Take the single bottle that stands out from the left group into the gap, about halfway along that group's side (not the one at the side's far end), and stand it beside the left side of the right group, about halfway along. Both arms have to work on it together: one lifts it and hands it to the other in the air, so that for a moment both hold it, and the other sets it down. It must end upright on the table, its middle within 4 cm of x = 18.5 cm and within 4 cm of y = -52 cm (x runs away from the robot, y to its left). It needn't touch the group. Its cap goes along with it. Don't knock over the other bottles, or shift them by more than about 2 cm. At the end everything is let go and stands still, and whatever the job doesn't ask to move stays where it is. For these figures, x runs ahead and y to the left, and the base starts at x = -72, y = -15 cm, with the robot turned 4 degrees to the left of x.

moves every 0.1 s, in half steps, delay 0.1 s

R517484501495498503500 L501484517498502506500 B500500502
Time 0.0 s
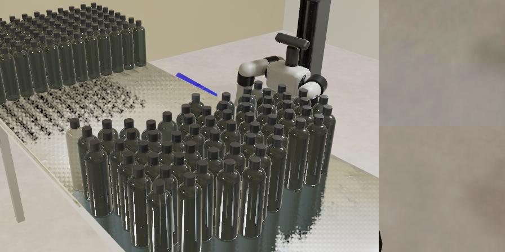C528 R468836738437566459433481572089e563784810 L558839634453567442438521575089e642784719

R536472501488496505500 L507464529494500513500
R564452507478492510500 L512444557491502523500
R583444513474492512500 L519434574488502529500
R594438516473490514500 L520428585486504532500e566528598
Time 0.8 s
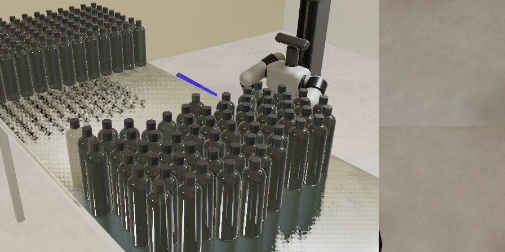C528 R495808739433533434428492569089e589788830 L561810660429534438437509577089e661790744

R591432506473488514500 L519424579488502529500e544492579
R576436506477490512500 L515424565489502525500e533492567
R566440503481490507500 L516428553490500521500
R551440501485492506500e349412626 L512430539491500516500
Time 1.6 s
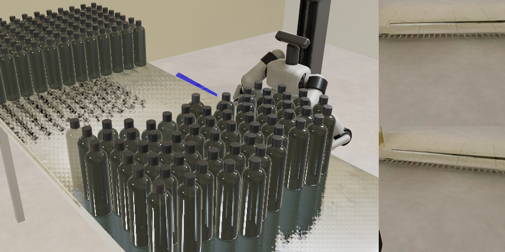C528 R515782740437505422422498563089e578769854 L564784680422507438438502579089e680778741

R520430501492496504500 L504420514494500510500
R513452503500500500500 L506444508497498503500
R513454503501500498500 L508446506
R513444503 L505432507500498503500e504442508
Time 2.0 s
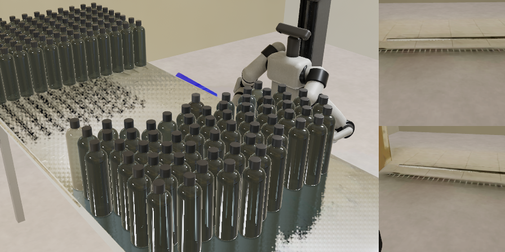C528 R518772740438502421421499562089e578758855 L564773683421503439439501579089e681768741

R510432501495498503500 L503426505496500507500
R509450502500500500500 L506442502497498503500
R510452503 L506444502
R509442502501500498500 L503434503e500442503
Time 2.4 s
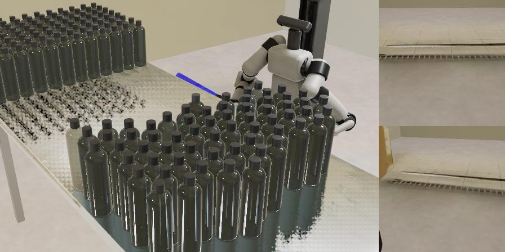C528 R519762740439499421421500561089e579749855 L565764684421501439439500579089e682758742

R506432500496500502500 L502426501496498505500
R504450501501502498500 L504442498499498502500
R504450501 L504440498
R502444501500500500500 L504434498e502440501
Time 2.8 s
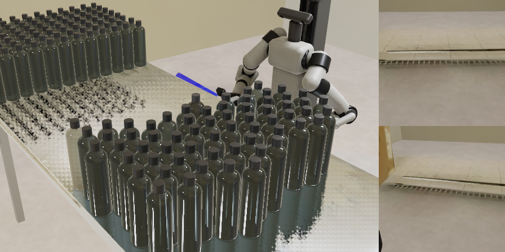C528 R520752740439498421421500561089e580740856 L565754685421500439439501579089e682749742

R503454503501500498500 L504450498
R504450501 L504444498
R503444500500498500500 L504436498e500444500
R500454503501500498500 L503450497
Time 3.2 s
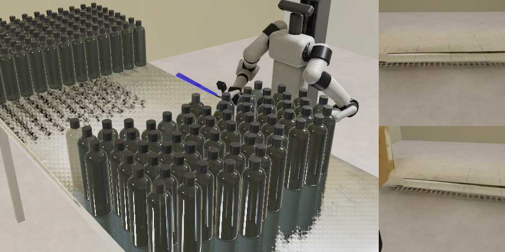C528 R520743740439498421421500561089e580732856 L565745685421500439439501579089e682741743

R502450501 L503444497
R500444500500500500500 L504432495e500444500
R502456501501502498500 L504448495
R502450501 L505444497
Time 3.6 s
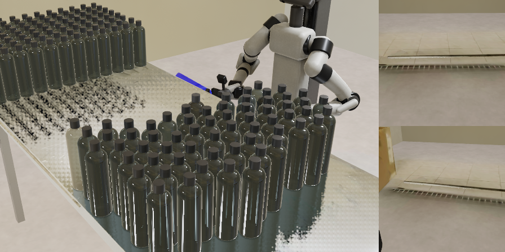C528 R521735740439498421421500561089e580723856 L565737685421500439439500579089e682732743

R499442502500500500500 L504436495499498502500e500444500
R502454501503500500500 L504448495500498500500
R502450501 L504442495
R499442502500500500500 L502434494499498502500e500442500
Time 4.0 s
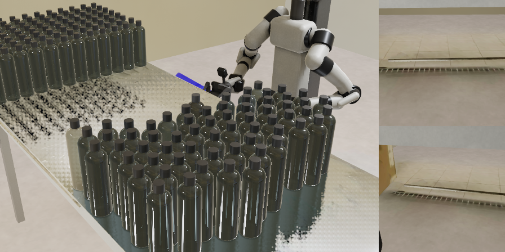C528 R521727740439498421421500561089e580714856 L565729685420500439439501580089e682724743

R499454502501502498500 L504448495500498500500
R502450501 L504442498
R500442500500500500500 L503436497500498503500e499442502
R499454502504502498500 L504446495500498500500
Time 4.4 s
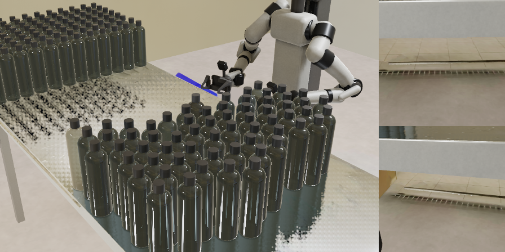C528 R521718740439498421421500561089e580706856 L565720685420500439439501580089e682715742

R500448503 L504440495
R500442500500500500500 L502432494499498502500e499442502
R502454501501500498500 L504448495500498500500
R502448501 L504444495
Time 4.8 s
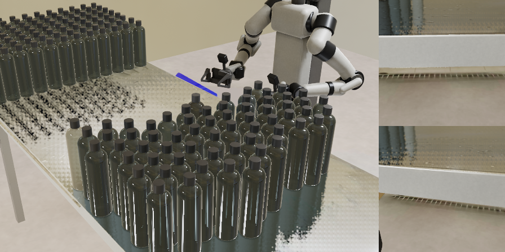C528 R520709740439498421421500561089e580697856 L565711685420500439439501580089e682706742

R500442500499500502500 L501436496500498503500
R502454501501502498500 L503450497500498500500
R502448501 L505444497
R500442500500500500500 L504434495499498502500
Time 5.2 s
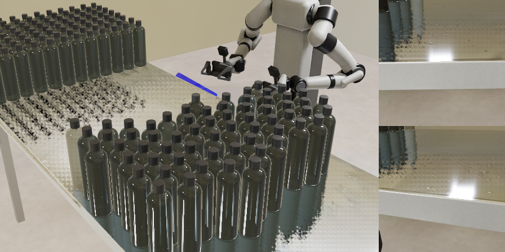C528 R520701740439498421421500561089e580689856 L565703685420500439439501580089e682698742

R502456501501500498500 L504448495500498500500
R502450501 L504442495
R499442502500500500500 L502434494500498503500
R500454503501500498500 L504446495500496500500
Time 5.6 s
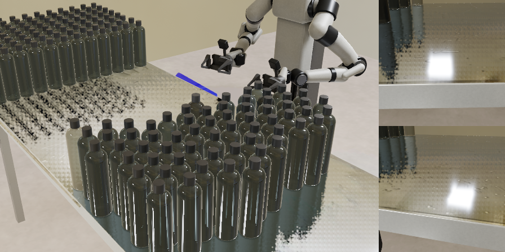C528 R520692740439498421421500561089e580680856 L565694685420500440440500580089e682689742

R502450501 L505442497
R500442500500500500500 L502434494499498502500
R500454500503502497500 L503446497500498500500
R486464488 L490456484
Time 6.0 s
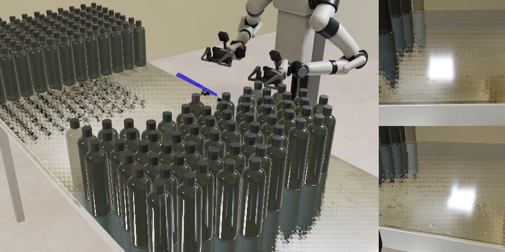C528 R521684740439498421421500561089e579673855 L565685685421500439439501579089e681682743

R474472481 L478464473
R470472477e513524469 L473466470e458518519
R476482479e527530468 L478476476e456524536
R484488484 L487482481
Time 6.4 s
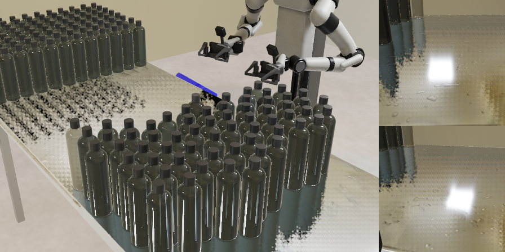C528 R516679737438499422422500562089e580673851 L560680681421500439439500579089e676681743

R488492487 L489488483
R489496485e525522474 L489490483e468514528
R489500485e537528468 L489492483e464516540
R488504490 L493496484
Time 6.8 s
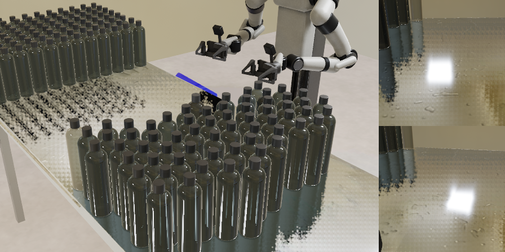C528 R513677734438498421421500562089e583677847 L557678679420499439439500580089e671684747

R488502490 L493500484
R489502488e517514477 L492500485e473508519
R495500490e520514480 L495492488e478506520
L502494491
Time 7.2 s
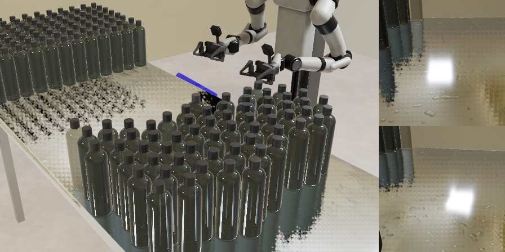C528 R511676732438498422422501562089e586680843 L555678677421499439439500579089e667686751

R502506501 L504500495
R503506500 L504500495
R501506498 L504500495
L504500495
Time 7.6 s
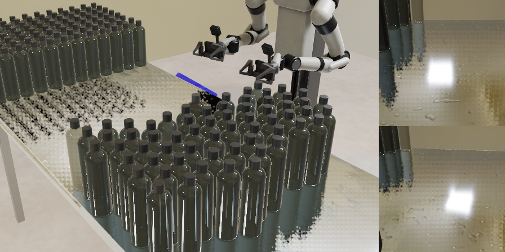C528 R511677733438499422422501562089e587680842 L555678677421499439439500579089e665686752

L503500497
hold
hold
B505500500
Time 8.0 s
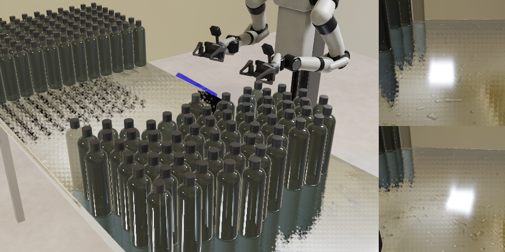C528 R511677732438499421421500562089e587680842 L555678677421500439439500579089e665686751

B510500501
B515500501
B518500501
B519500501
B520500501
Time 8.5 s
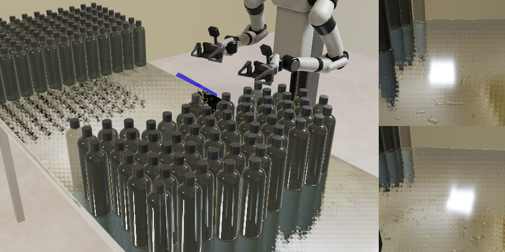C528 R508677730438499421421500562089e584680840 L553678674421500438438500579089e663686749

B520500501
B520500501
B520500501
B519500501
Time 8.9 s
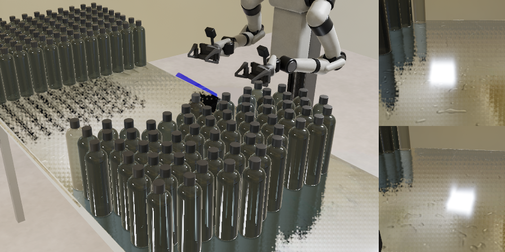C528 R504677726439499421421500561089e580680836 L549678671421500438438500579089e659686746

B519500501
B519500501
B519500501
B520500501
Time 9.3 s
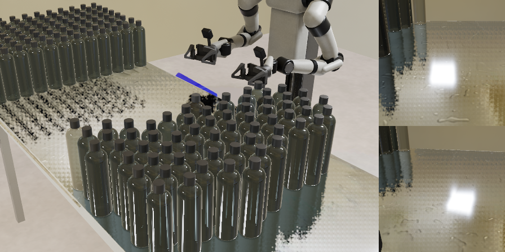C528 R501677723439499421421500561089e577680833 L546678668421500438438500579089e655686743

B520500501
B520500502
B520500502
B519501501
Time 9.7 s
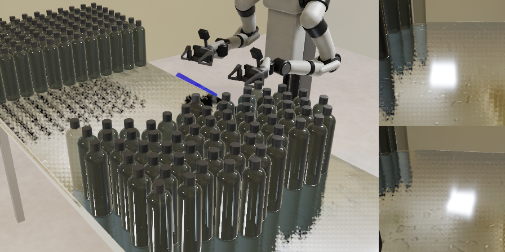C528 R497677719439499421421500561089e573680830 L542678664422500438438500578089e652686740

B519501501
B519501501
B519501501
B520501501
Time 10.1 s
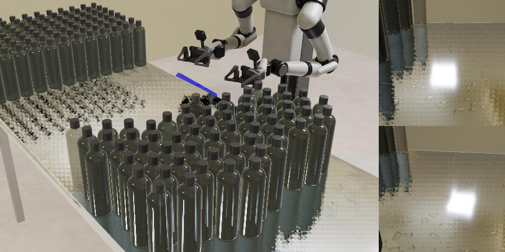C528 R494677716439499421421500561089e569680826 L539678661422500438438500578089e648686737

B520501501
B520501501
B520501501
B519501501
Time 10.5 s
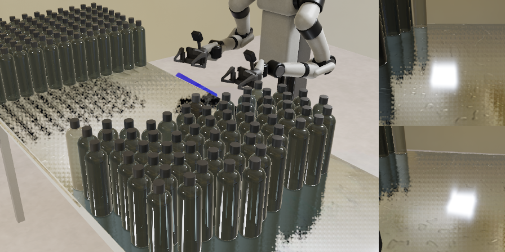C528 R490677713439499421421500561089e565680823 L535678658422500438438500578089e644686734

B519501501
B519501501
B519501502
B520501502
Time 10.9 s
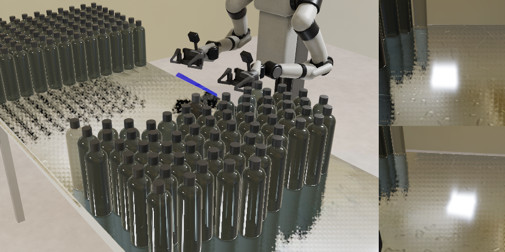C528 R486677709439499421421500561089e561680820 L532678654422500437437500578089e641686731

B520501501
B520501501
B520501501
B519501501
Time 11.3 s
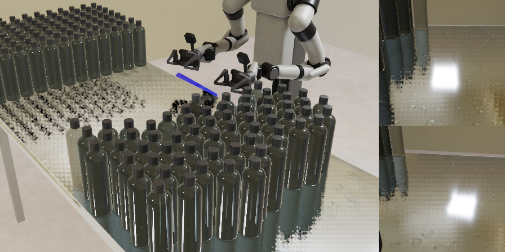C528 R483677706440499420420500560089e557680816 L528678651422500437437500578089e637686728

B519501501
B519501501
B519501501
B520501501
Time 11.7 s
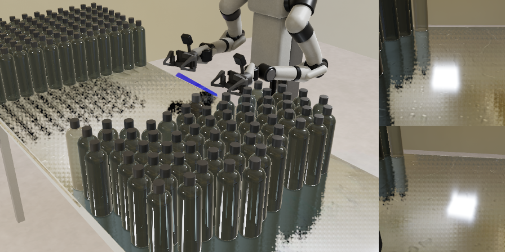C528 R479677702440499420420500560089e553680813 L525678647422500437437500578089e633686724

B520501501
B520501501
B520501502
B519501501
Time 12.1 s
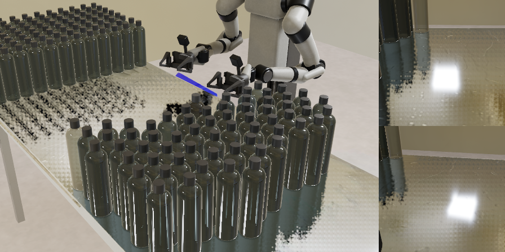C528 R476677699440499420420500560089e550680810 L521678644422500437437500578089e630686721

B519501501
B519501501
B519501501
B520501501
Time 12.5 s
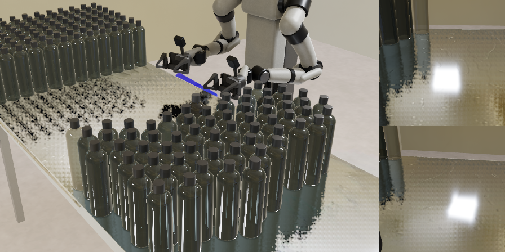C528 R472677695440499420420500560089e546680806 L518678641422500437437500578089e626686718

B520501501
B520501501
B515500501
B509500501
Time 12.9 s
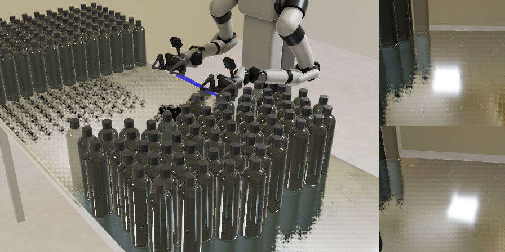C528 R468677692440499420420500560089e543680804 L514678637423500437437500577089e623686715

hold
hold
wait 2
L502488483504498498500
L501480466505494497500
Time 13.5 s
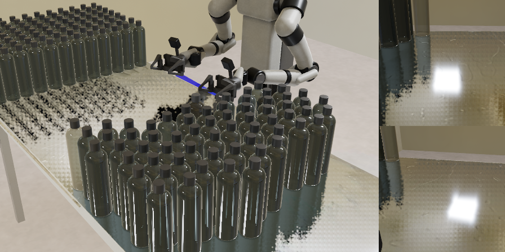C528 R468677691440499420420500560089e541680803 L514680636423502436436500577089e620686714

L502456438505488497470
L501440418507486498470e425512482
L515428396512478495482e443502425
L525422388515474492500
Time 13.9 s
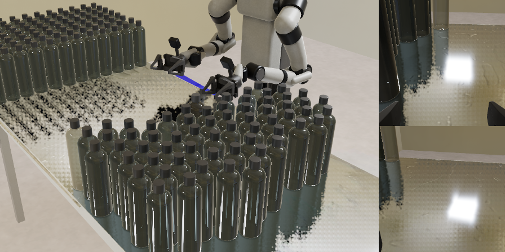C528 R468677691440499420420500560089e541680803 L516674620431512429428497570056e611687707

L541416387513472488500
L550420395515470489500e406486438
L553432408516470491500
L548440419515472492500
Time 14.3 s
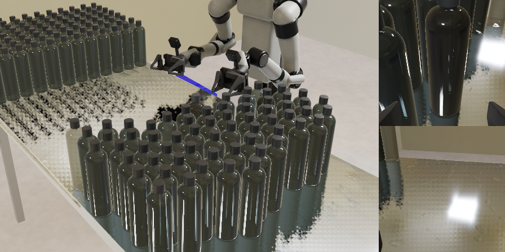C528 R468677691440499420420500560089e541680803 L526661599449526418415499553058e598685692

L536454438511480494500
L527466454510484495500e433476476
L515476474505490497500e446482492
L510482482503494500500
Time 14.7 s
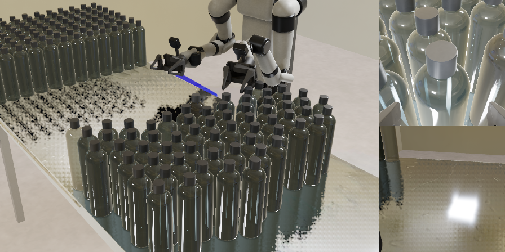C528 R468677691440499420420500560089e541680803 L532655589460534415409500542058e587682686

L505488491
L505492494
L503494497
L504494498
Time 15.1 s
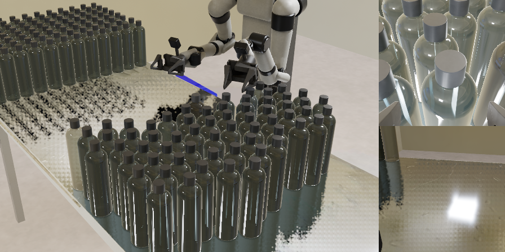C528 R468677691440499420420500560089e541680803 L533654587461534415409500541058e584681685

L504494498
L504494498
L501496499
L501496499
L500496500
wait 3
L488496508
L475496513
L450492523
L432492531e442488526
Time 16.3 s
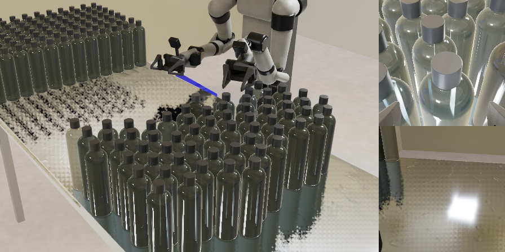C528 R468677691440499420420500560089e541680803 L530653589462535414409501540058e581680686

L420492520e431480524
L417492503503500503500
L426494487
L439490481
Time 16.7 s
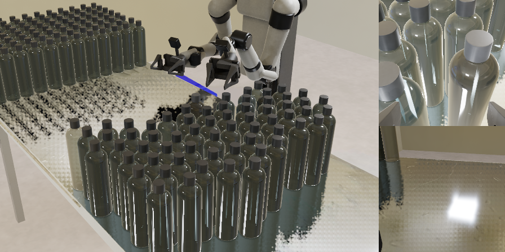C528 R468677691440499420420500560089e541680803 L515653590463536414408501540058e571677688

L459490483e458474505
L469492486e458478514
L479496497
L485496502
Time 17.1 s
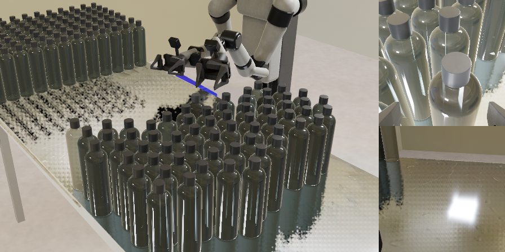C528 R468677691440499420420500560089e541680803 L509652587463535414408501540058e564673688

L495498503
L495498503
L495498503
L495498503
L495498503
L496498502
hold
L491504486
L483510471500502503500
L476518455
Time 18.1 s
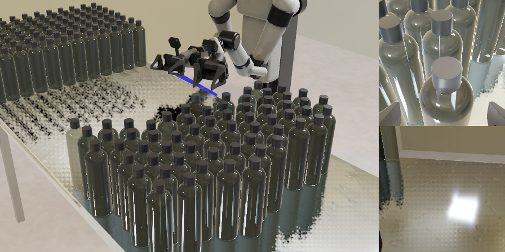C528 R468677691440499420420500560089e541680803 L508653585463535414408501540058e562671688

L469516448e465468491
L469512456e464466495
L477504469
L488498481
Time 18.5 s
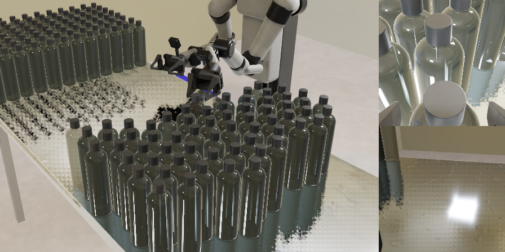C528 R468677691440499420420500560089e541680803 L502656576461534414409500541058e558667686

L495500488
L497498495500500500460
L500498497500500500460e492494506
L501496499500500500460e492494506
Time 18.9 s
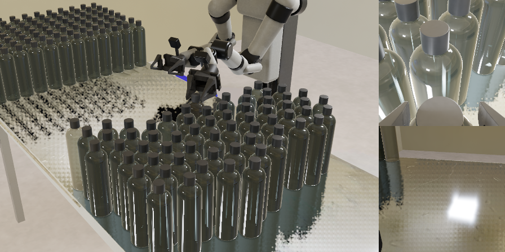C528 R468677691440499420420500560089e541680803 L502657574461534414409500541026e557666685

L500498500500500500475
L501498499500500500476
L501496499499500501476
hold
hold
